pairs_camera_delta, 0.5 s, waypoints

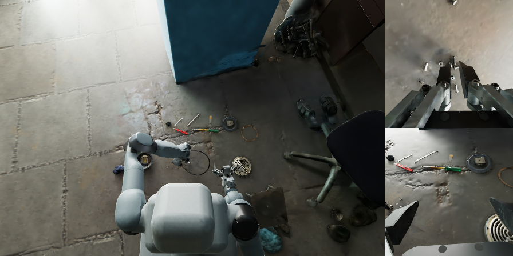R 197 229 1324, -10 -57 82, 99 -14 3, 101. L -64 244 1540, 0 32 95, -77 -61 21, 12. Camera 1554, 0 -33 -94

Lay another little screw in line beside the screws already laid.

L: position x=+0 y=+5 z=+9 rotation rx=-0.4 ry=-0.1 rz=-0.6 grip=+1
